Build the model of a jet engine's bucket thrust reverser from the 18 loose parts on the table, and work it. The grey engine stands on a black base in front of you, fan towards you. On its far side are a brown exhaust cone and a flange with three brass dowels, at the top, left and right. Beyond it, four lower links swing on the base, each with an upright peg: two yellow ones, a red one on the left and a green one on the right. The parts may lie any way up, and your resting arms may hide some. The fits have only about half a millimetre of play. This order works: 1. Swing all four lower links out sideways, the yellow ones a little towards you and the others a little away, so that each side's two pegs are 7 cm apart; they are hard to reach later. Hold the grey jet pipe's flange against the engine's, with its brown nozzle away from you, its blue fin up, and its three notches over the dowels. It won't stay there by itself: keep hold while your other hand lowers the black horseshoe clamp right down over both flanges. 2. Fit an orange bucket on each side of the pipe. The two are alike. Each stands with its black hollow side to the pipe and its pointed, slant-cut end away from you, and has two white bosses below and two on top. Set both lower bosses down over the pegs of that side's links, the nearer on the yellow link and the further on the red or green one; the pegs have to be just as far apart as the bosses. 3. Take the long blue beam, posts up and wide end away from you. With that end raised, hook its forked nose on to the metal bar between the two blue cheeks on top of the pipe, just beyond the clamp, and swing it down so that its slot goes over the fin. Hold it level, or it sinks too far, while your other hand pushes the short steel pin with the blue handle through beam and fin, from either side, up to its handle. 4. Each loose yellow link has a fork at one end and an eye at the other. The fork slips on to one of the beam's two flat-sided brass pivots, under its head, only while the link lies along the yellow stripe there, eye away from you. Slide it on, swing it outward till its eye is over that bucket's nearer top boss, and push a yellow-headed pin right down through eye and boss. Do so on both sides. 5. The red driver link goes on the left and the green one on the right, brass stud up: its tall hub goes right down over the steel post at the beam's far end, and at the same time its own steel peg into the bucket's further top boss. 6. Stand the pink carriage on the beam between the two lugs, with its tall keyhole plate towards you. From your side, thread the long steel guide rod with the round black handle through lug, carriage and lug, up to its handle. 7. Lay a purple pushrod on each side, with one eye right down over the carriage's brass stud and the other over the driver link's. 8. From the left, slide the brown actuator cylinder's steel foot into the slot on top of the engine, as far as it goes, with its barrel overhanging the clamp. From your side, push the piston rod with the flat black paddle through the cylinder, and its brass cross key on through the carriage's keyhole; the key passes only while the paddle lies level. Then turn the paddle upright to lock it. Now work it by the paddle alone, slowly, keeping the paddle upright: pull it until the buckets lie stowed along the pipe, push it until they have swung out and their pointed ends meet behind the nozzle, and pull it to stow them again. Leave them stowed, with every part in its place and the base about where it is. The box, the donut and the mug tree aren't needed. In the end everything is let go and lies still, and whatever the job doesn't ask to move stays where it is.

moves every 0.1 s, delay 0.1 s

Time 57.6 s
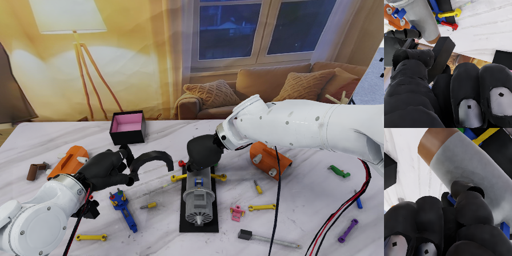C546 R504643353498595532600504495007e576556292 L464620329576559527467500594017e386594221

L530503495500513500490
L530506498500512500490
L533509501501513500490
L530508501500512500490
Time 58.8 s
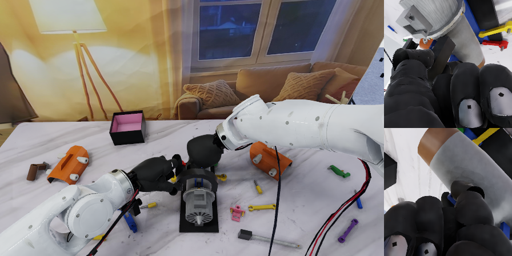C546 R504643353498595532600504495007e576556292 L491632329581559499501500600017e397605236

L504503502
L502503501
L501505501
L501507500
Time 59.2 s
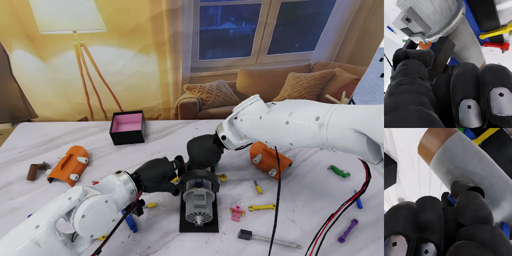C546 R504643353498595532600504495007e576556292 L493634330581559499501500600017e399606236

L501508500
L501506499
L501503499
hold
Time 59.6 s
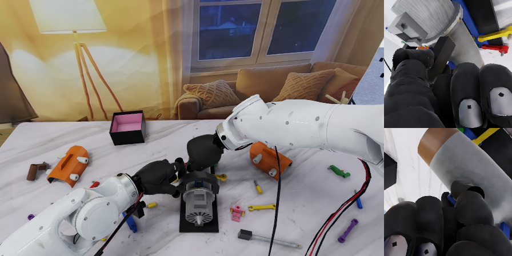C546 R504643353498595532600504495007e576556292 L493636330581559499501500600017e399606236

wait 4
L499501501500499499490
L499503501500498498490
L499506501
L499509500
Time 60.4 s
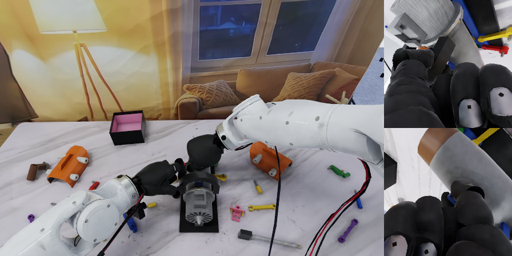C546 R504643353498595532600504495007e576556292 L493638330582557501499500600017e400607235

L499511500
L500512500
L500507500
L500506500
